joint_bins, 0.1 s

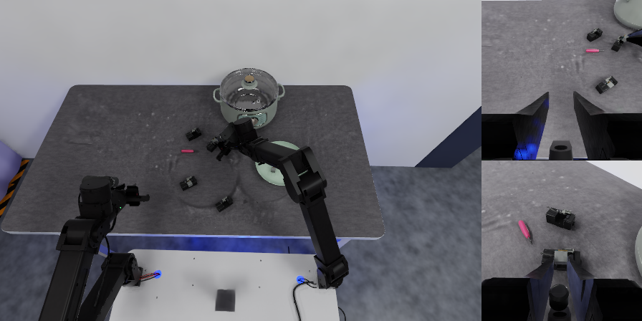R joints 30 135 92 6 -24 -16, 490 59 54, 44 72 -54, 85 -52 0, 17. L joints -1 35 39 -44 -1 -1, 226 302 187, 77 0 -64, 0 -100 0, 32. Camera -122 -44 926, 52 1 -86, 1 -100 -1

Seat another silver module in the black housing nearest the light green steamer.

128 130 128 129 128 128 6 128 128 128 128 128 128 93
